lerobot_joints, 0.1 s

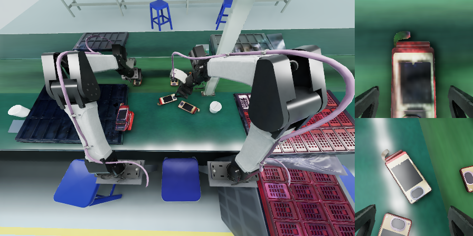R joints 22 115 81 -30 -30 -47, 401 -9 105, 17 61 -78, 97 -24 2, 76. L joints 3 135 100 -24 2 2, 568 287 37, 52 -1 -85, 1 -100 1, 70. Camera 22 -20 558, 41 3 -91, 2 -100 -2
{"right_j1.pos": 21.7, "right_j2.pos": 115.1, "right_j3.pos": 81.4, "right_j4.pos": -30.3, "right_j5.pos": -30.0, "right_j6.pos": -47.5, "right_grip.pos": 85, "left_j1.pos": 3.3, "left_j2.pos": 135.0, "left_j3.pos": 100.3, "left_j4.pos": -23.6, "left_j5.pos": 1.9, "left_j6.pos": 2.1, "left_grip.pos": 78}

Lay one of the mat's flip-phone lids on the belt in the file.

{"right_j1.pos": 22.8, "right_j2.pos": 124.7, "right_j3.pos": 96.6, "right_j4.pos": -47.1, "right_j5.pos": -33.5, "right_j6.pos": -62.5, "right_grip.pos": 86, "left_j1.pos": 3.3, "left_j2.pos": 130.3, "left_j3.pos": 100.6, "left_j4.pos": -27.0, "left_j5.pos": 2.0, "left_j6.pos": 2.1, "left_grip.pos": 80}
